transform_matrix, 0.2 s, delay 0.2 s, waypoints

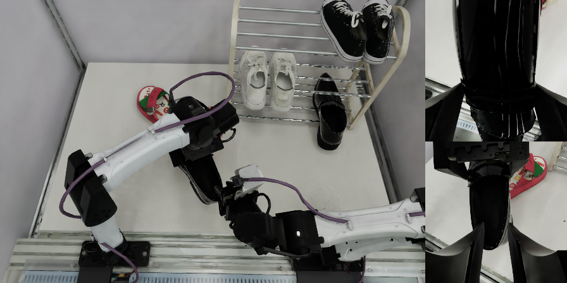R 126 0 246, 86 47 -20, 45 -88 -12, 28. L 238 82 208, 42 21 -88, 43 -90 -1, 84. Camera -170 26 975, 50 1 -86, 2 -100 0
right matrix: 0.233 0.455 0.859 0.126 -0.008 -0.883 0.470 0.000 0.972 -0.116 -0.203 0.246; gripper: 0.028
left matrix: 0.798 0.427 0.425 0.238 0.372 -0.904 0.210 0.082 0.473 -0.009 -0.881 0.208; gripper: 0.084

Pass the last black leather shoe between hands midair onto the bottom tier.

right matrix: 0.237 0.334 0.913 0.170 0.080 -0.943 0.324 0.011 0.968 -0.003 -0.250 0.216
left matrix: 0.794 0.434 0.425 0.238 0.383 -0.901 0.206 0.081 0.472 -0.001 -0.882 0.208; gripper: 0.044
